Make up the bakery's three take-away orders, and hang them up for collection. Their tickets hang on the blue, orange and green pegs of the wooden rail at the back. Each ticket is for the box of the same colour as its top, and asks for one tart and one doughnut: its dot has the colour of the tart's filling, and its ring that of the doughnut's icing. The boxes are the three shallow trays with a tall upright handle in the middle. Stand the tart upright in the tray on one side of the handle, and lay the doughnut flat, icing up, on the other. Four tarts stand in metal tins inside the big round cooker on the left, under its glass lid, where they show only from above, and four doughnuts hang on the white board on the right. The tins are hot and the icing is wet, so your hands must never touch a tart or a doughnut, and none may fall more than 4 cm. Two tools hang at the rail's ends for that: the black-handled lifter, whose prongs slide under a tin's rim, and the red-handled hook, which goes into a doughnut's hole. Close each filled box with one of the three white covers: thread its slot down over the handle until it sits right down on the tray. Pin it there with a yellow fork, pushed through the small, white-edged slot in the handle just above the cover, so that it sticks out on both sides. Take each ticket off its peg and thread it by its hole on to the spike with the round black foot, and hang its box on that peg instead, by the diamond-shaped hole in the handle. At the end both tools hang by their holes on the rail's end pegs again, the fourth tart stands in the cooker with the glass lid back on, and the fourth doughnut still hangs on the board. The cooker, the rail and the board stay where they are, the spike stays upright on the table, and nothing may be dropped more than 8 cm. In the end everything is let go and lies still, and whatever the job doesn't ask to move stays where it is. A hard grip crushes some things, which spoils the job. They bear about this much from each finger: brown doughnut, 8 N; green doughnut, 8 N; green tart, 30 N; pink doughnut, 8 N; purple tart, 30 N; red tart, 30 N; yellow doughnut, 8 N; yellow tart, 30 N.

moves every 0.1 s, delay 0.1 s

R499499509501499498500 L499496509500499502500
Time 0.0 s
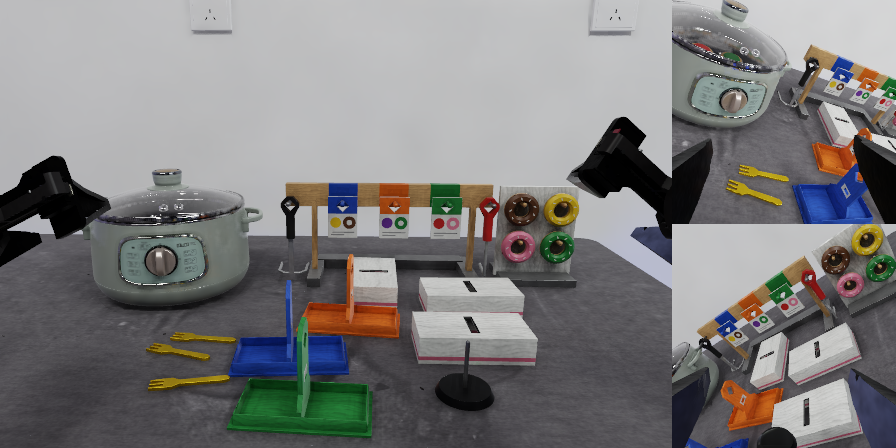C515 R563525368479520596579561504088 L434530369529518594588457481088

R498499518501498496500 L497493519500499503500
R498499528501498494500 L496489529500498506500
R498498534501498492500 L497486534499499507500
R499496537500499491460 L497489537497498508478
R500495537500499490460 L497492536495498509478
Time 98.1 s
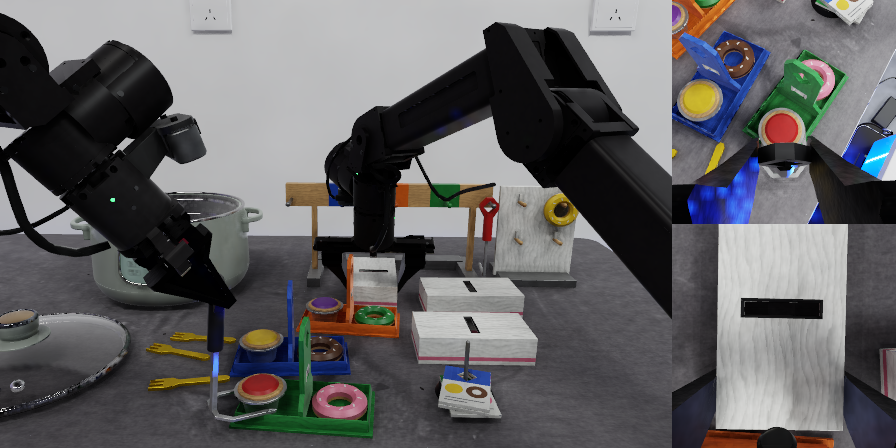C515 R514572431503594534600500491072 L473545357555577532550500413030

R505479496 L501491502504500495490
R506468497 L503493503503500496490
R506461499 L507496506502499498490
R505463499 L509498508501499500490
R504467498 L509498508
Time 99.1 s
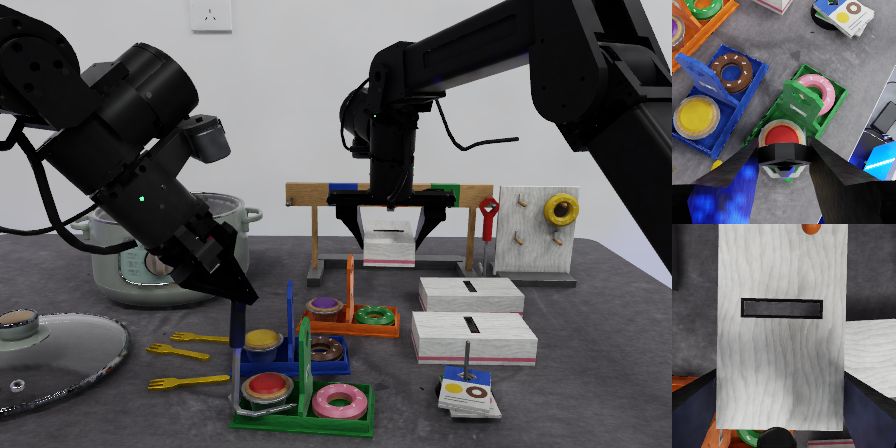C515 R519554424503594533600500491072 L478545359555577531550499413030

R513491472501499501490 L500498503
R509490472501494501490 L501498502
R505489473500490501490 L501498502
R501487482501484502490 L501498502
R500487488501480502490
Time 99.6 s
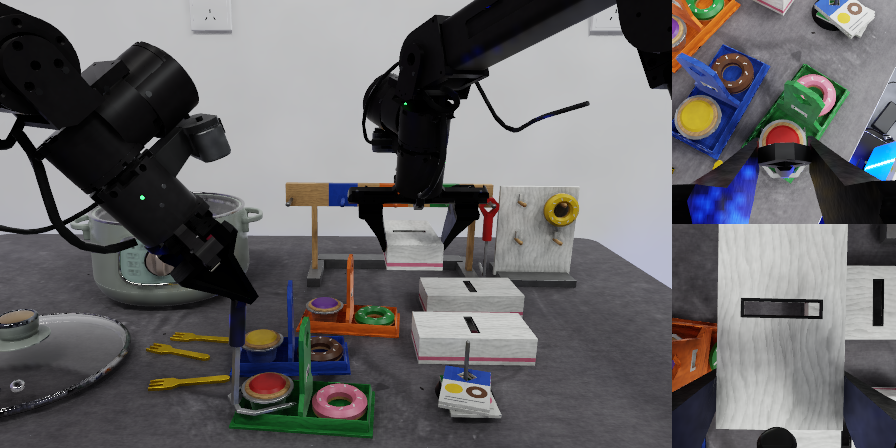C515 R525550410500594533600500500072 L478545360555577532550500414030

R499488492500477501490
R498488494500477501490
R496489495500476501490
R495488496500476501490
R494489497500476501490
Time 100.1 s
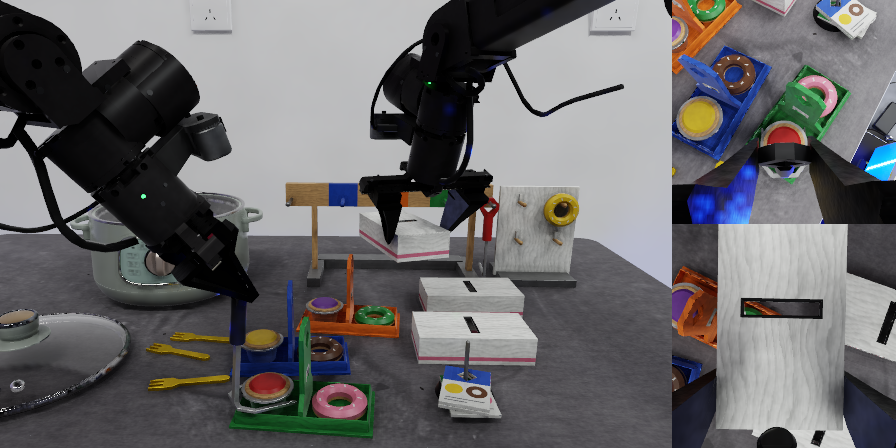C515 R524545407489595531594501533072 L478545360555577532551500414030

R494489499500476502490
R493491499500476502490
R493493499500476502490
R492495499500476501490
R492495499500476502490
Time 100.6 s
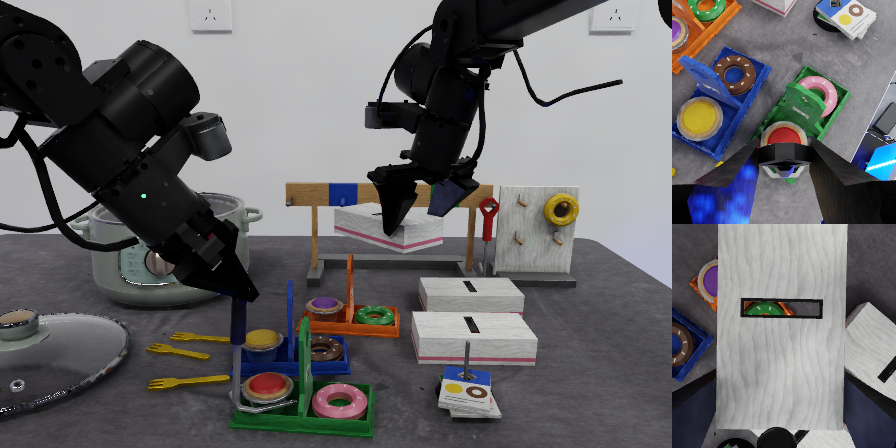C515 R521542407478594524577501564072 L478545360555577532550500414030

R492496500500476502490
R492496500500476502490
R491498500500476502490
R491499499500476502490
R490501499500476502490
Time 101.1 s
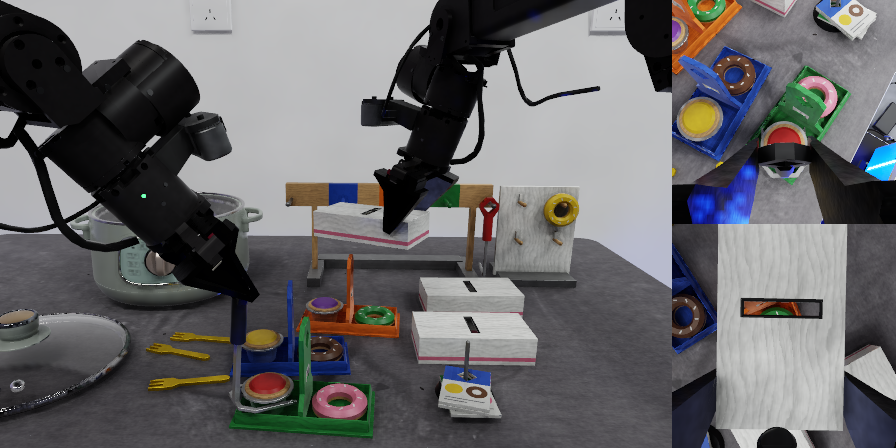C515 R518542408471594515549501587072 L478545360555577532550500414030

R489502500500477502490
R492501499499484502490
R493501498499489502490
R493501499499492503490
R492502501500492503490
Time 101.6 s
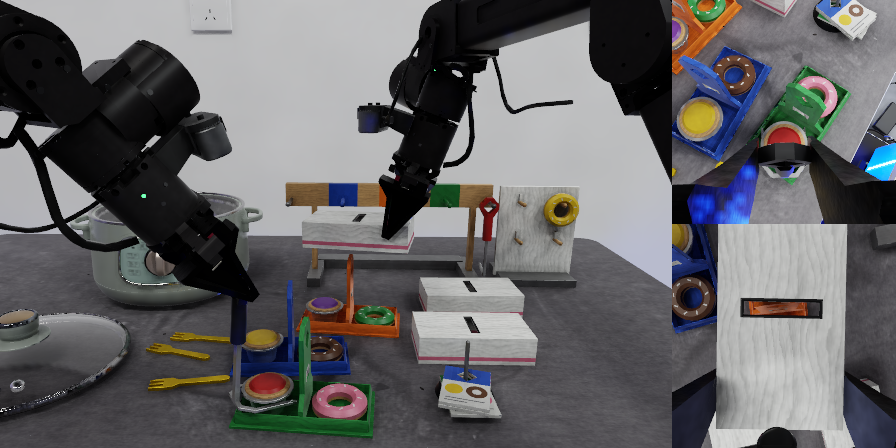C515 R515543409469595508525500597072 L478545360555577532550500414030

R491502501500491502490
R491501501500491502490
R493500498499494502490
R495499496498497503490
R495498496498499503490
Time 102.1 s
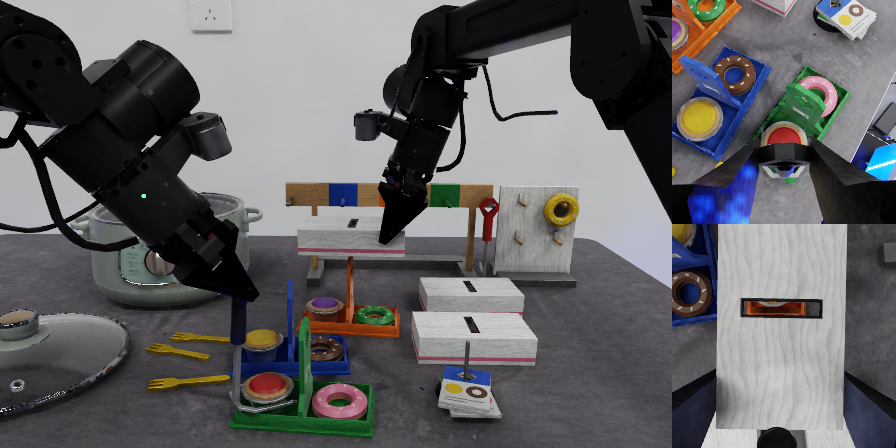C515 R513545411468595506515499599072 L478545360555577532550500414030

R495497497499499503490
R496498497
R496498497499499503490
R497498497
R498498498
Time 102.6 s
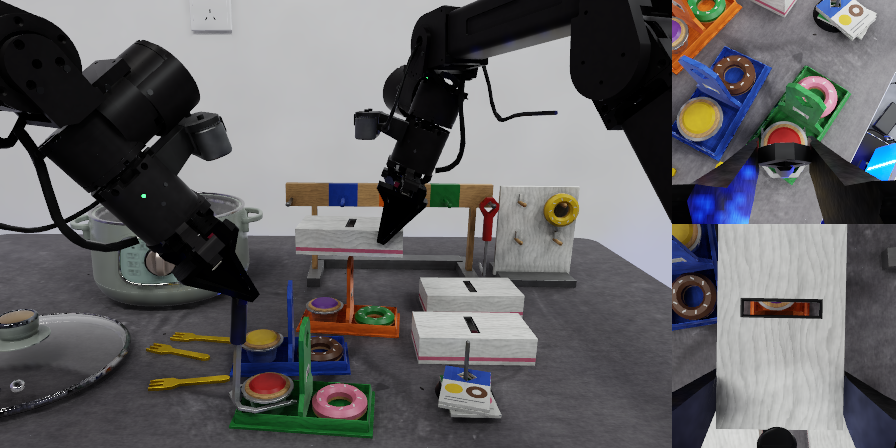C515 R512545410467594505514500599072 L478545360555577532550500414030

R499498499
hold
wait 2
R500510502500501499490 L497501497
R500519504501502498490 L494502495
R500527504 L491503493
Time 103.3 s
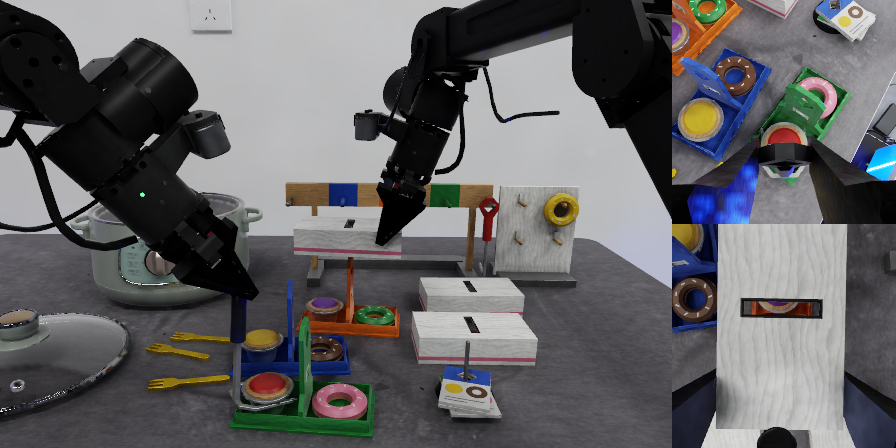C515 R512546410466594504514500599072 L477544360555576533551500414030

R501529504 L490504492
R501524504 L490503491499502501490
R501519504 L490503491
R501521503 L490504491
R502528502500501499490 L489504490
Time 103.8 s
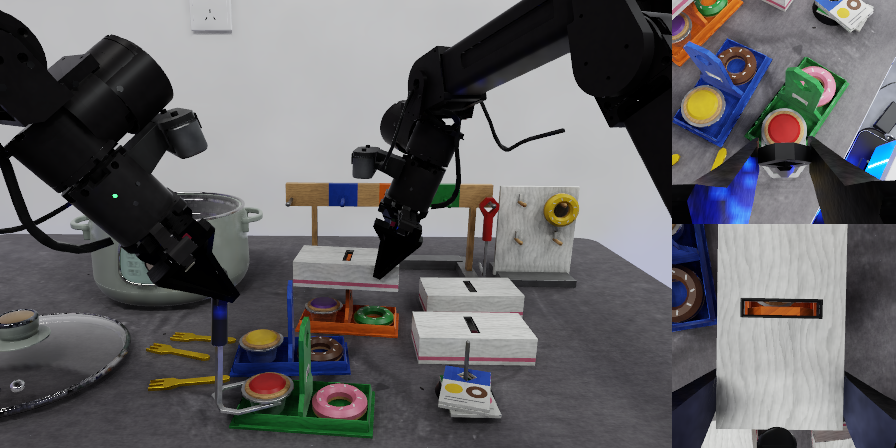C515 R511557410466594505514500599072 L473544358556576533551501414030

R502533502 L489503490
R501533503 L489502490
R502526503 L491500492
R502519502 L493497493499501500490
R502510502500501499490 L492487494500499498490
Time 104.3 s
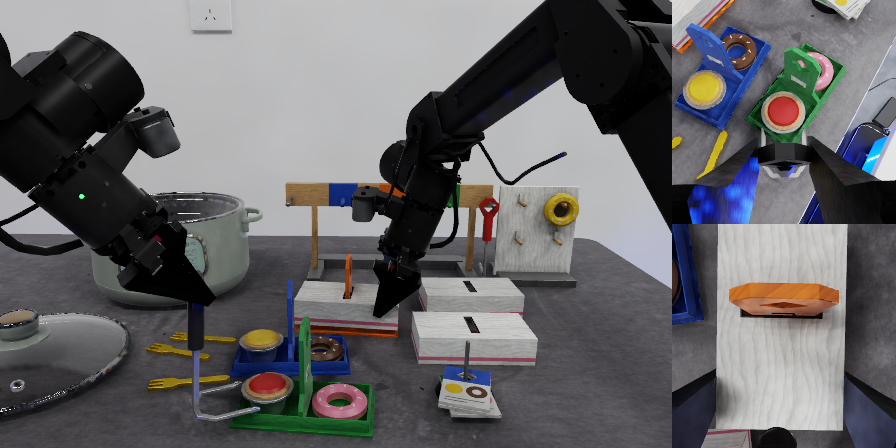C515 R511570410466594505514500599072 L469543355555576533551501414030

R502505501 L491477494501498497490
R503503501499501499514 L490475504502492497490
R502502501499501499510 L490479513501487497490
R502502500499501499508 L491485526502482497490
R503502499 L494490534503481496490
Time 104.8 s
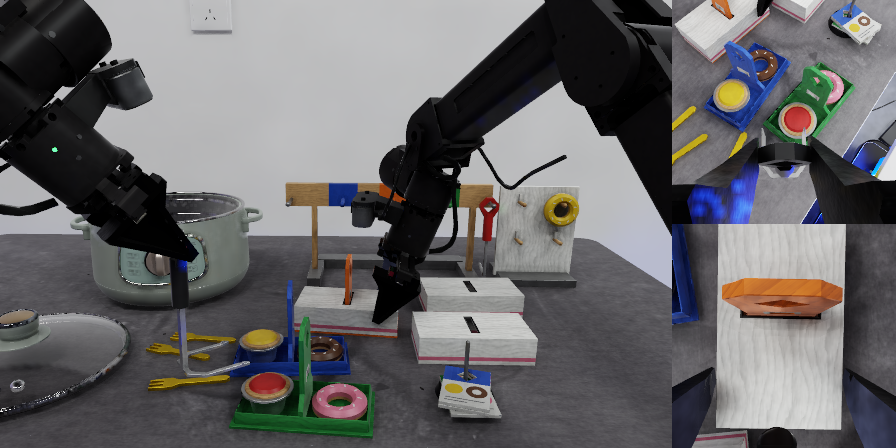C515 R511571410466594505514500599081 L465533358555572542560501420030

R503493498 L496495539504481496490
R503483497498500499500 L498496541504482496490
R502472498499499500500 L500498542504484496490
R502466499500498502500 L500499542505484497490
R502479498 L500498526504490498490
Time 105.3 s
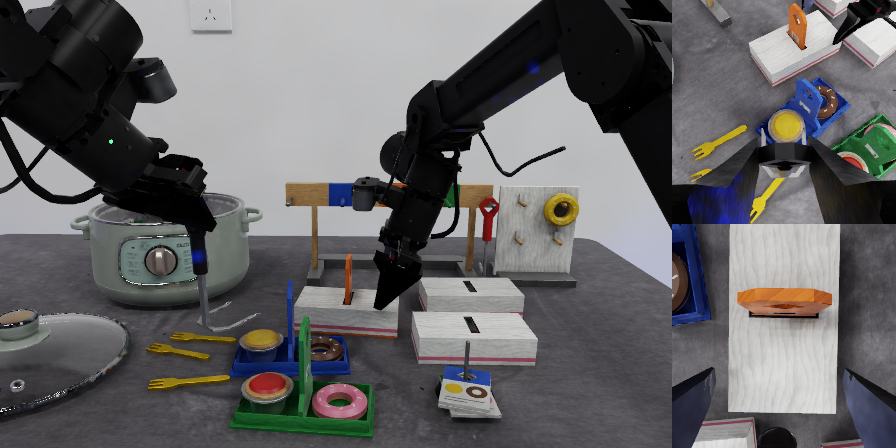C515 R512565410466594503514502599081 L464532376544568559580501440030

R508484495500498504500 L500498526504490498490
R513483492501496506500 L502500532503489497490
R522484490502496508500 L503503539504486497490
R527490489503496509500 L503502539504486497490
R530498488502496509500 L504501539505486498490
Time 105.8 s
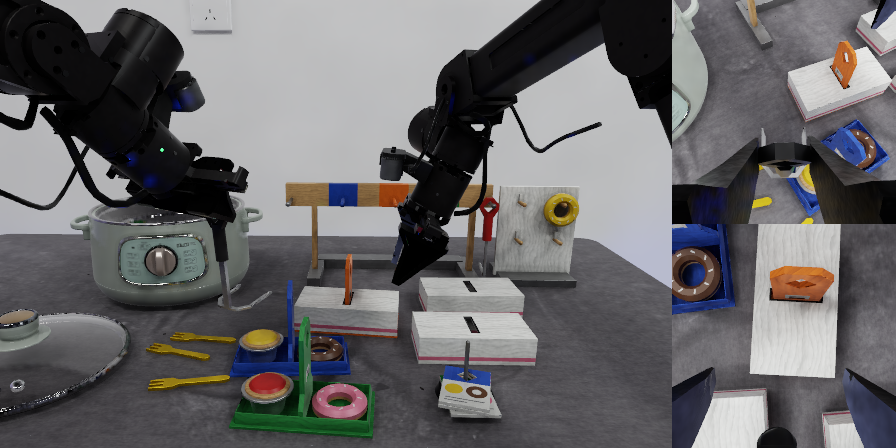C515 R518557406458591503511501599081 L466534390534564569589501455030

R530501488502495508500 L505501539505487498490
R530504486502495507500 L505503538504488498490
R530505485502495507500 L505504538504488498490
R530505485502496506500 L506505537504488499490
R530506485501496505500 L506505537503488499490
